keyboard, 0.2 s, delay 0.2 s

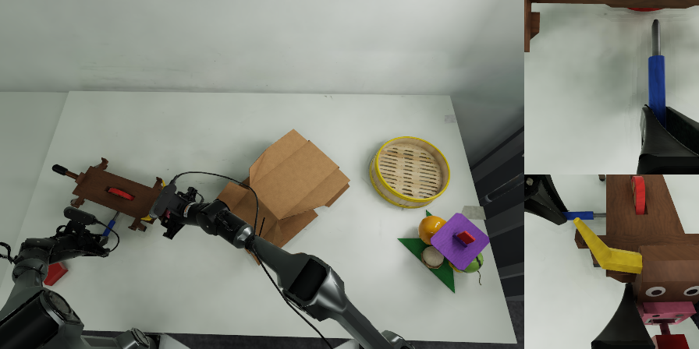R -275 853 292, -70 66 29, 38 0 93, 48. L -468 902 225, 16 91 38, 94 -2 -35, 13. Camera 943, -1 91 43, 100 2 0

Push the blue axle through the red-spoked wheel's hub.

R> x43 L> r1 w1 x13
